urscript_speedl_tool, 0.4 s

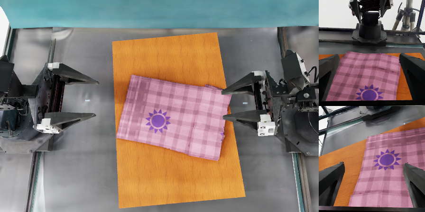R 152 548 156, -96 28 1, 10 31 95, 65. L -157 497 159, 100 0 -1, -1 -6 -100, 69. Camera 811, -2 96 27, 100 2 0

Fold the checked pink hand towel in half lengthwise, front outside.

speedl(in_tool([0.008, 0.073, 0.115, -0.29, -0.34, -0.05]), a=5) # right
rq_move(43) # right
speedl(in_tool([0.000, 0.000, 0.000, 0.00, 0.00, 0.00]), a=5) # left
rq_move(2) # left
